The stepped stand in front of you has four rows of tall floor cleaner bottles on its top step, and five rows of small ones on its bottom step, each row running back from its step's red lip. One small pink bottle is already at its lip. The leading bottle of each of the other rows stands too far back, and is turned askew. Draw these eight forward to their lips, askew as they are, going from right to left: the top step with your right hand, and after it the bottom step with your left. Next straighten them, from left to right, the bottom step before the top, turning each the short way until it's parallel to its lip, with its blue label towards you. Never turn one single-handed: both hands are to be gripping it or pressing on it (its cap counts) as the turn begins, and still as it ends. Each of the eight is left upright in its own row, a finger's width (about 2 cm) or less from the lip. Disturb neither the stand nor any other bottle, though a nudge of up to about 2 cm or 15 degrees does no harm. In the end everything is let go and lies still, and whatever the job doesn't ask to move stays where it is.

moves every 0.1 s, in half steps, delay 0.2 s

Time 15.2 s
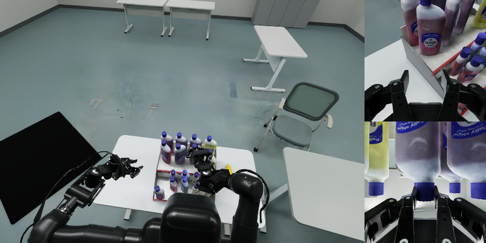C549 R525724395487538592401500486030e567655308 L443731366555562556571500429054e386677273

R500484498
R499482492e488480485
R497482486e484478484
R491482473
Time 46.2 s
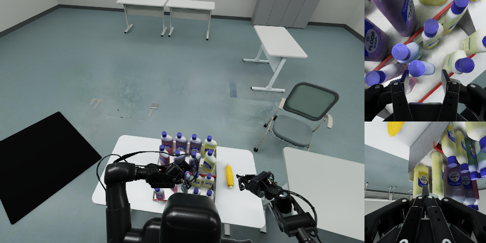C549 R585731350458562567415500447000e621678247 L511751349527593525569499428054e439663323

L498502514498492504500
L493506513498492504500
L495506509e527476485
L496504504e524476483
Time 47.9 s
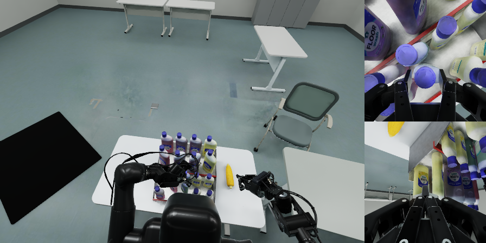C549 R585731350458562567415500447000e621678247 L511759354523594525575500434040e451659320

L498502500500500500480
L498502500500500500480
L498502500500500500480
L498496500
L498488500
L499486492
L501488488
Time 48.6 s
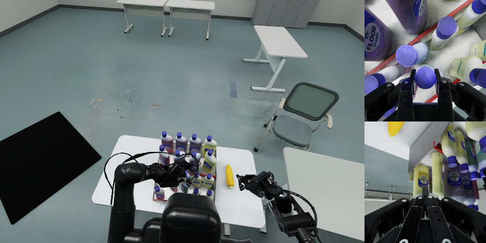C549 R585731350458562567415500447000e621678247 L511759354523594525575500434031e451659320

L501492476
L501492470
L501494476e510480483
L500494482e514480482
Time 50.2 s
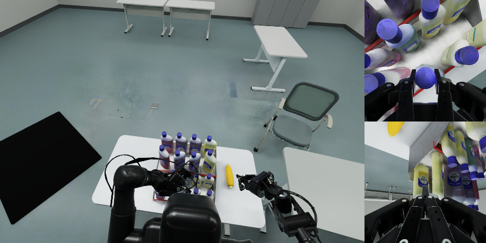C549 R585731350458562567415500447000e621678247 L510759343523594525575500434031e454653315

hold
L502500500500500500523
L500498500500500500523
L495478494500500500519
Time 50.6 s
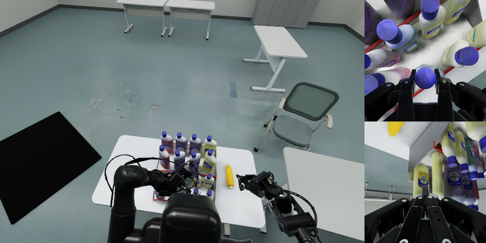C549 R585731350458562567415500447000e621678247 L510759343523594525575500434033e454652315

L489456491500500500505
L470434503
L453426513
L449464532
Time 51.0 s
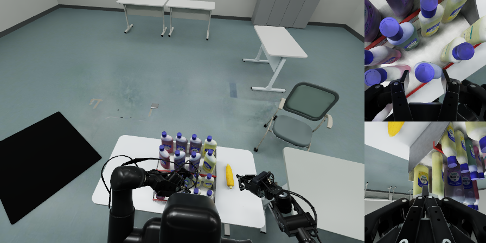C549 R585731350458562567415500447000e621678247 L508755341522594524574500433054e451650313

L456504541
L459524533
L471518525
L476514521
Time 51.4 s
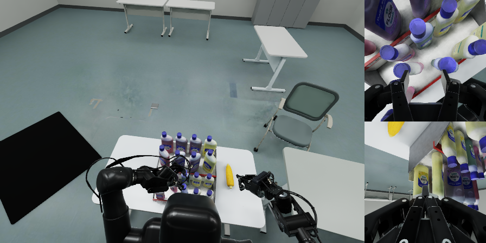C549 R585731350458562567415500447000e621678247 L499750347522594526574501433054e441648311

L480512518
L482512516
L485510514
L489506511
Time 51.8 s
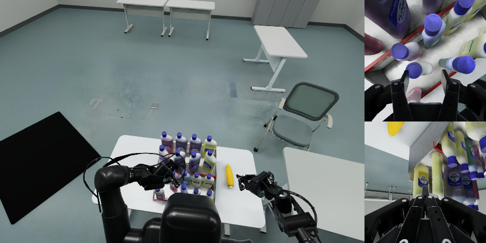C549 R585731350458562567415500447000e621678247 L494754351523594525574500433054e438651313

L491504511
L489506511
L489506509
L491504509
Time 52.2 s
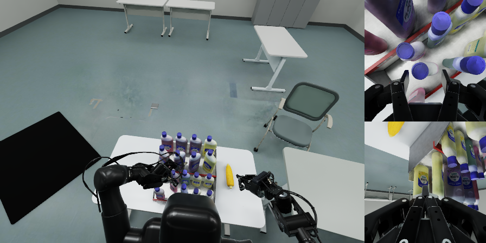C549 R585731350458562567415500447000e621678247 L492755353523594525574500433054e436652314

L497502506
hold
hold
hold
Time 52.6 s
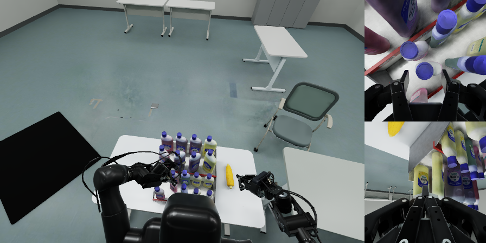C549 R585731350458562567415500447000e621678247 L490756354523594525575500433054e435653315

hold
L502512504
L505526506
L504534502
L504534502
L504526502500500502490
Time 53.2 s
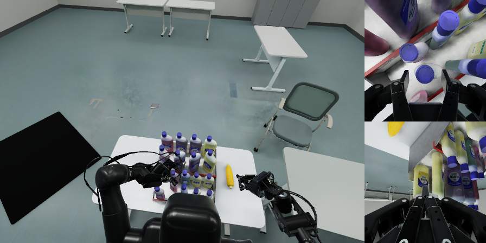C549 R585731350458562567415500447000e621678247 L491759355523594526575499434054e436655316

L502518500500500502490
L500510500500502502460
L500504500500502500465
L500500500500500500477
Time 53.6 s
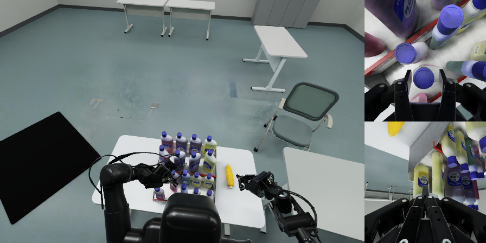C549 R585731350458562567415500447000e621678247 L492764355523594526575500434040e438657319

L500502498498500500480
L500502498498500500480
L500500498500500500481
L500494498
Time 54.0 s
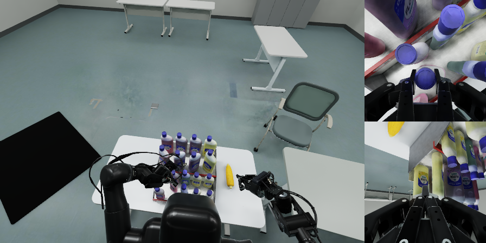C549 R585731350458562567415500447000e621678247 L492764355523594526575500433031e438657319

L500486498
L499486494
L501488490
L499492474
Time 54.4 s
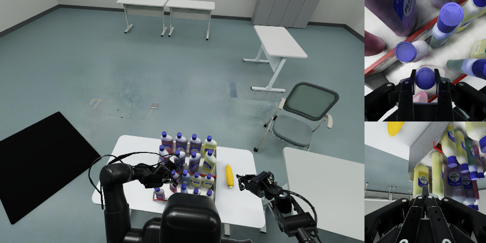C549 R585731350458562567415500447000e621678247 L491763354522594525575500433031e438657318

L501492468
L501494476
L500494484
L500494484
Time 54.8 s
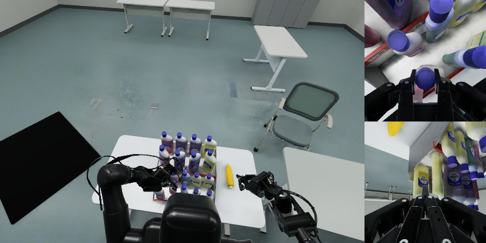C549 R585731350458562567415500447000e621678247 L491762349522594525575500433031e437655317

L500494484
L501494488
L501494494
L502500496
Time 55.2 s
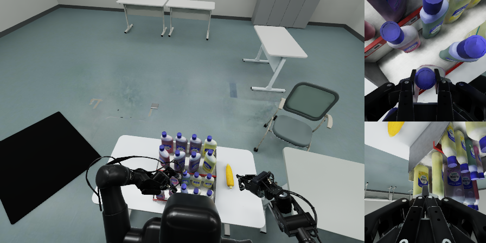C549 R585731350458562567415500447000e621678247 L491762345522594525575500433031e437654316

L502504496
L502504496
L502506498
L502506500
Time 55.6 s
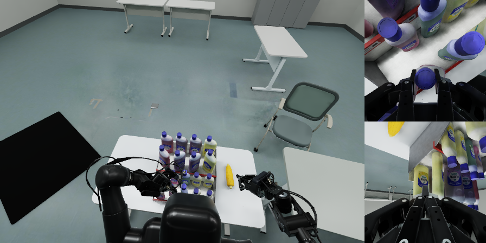C549 R585731350458562567415500447000e621678247 L491763343523594525575500434031e437654316

L500504500
hold
hold
hold
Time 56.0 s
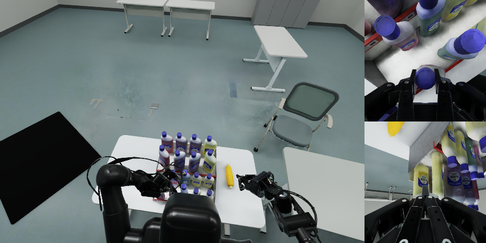C549 R585731350458562567415500447000e621678247 L491764343523594525575500433031e437655316

L500498502500500500524
L500498502500500500524
R479498494500494500500 L498490500502506498519
R461498490502486500500 L498480498504514498505
R440500488502480500500 L494478499504516496500
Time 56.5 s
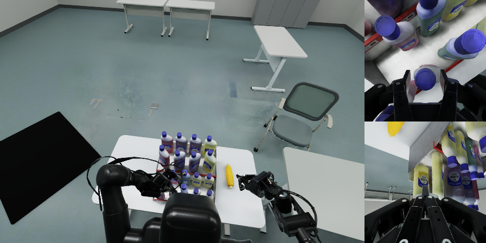C549 R585731349458562567415500447000e621678247 L491763343523594525574500433051e436654316

R430504487502478502500 L494480501505518493500
R432506487500480502500 L494482499503516494500
R434510487500484500500 L496484498503516494500
R428510488500484500500 L496486500503516494500
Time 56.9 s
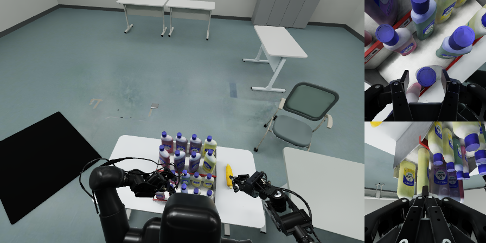C549 R573731347449560562423500436000e621677250 L490760343529592525564500424054e431653314

R424512486500484502500 L494488501504516496500
R453510491500490500500 L496492500502510498500
R453512491498490500500 L496494500502510496500
R439512493500488500500 L496492502503516494500
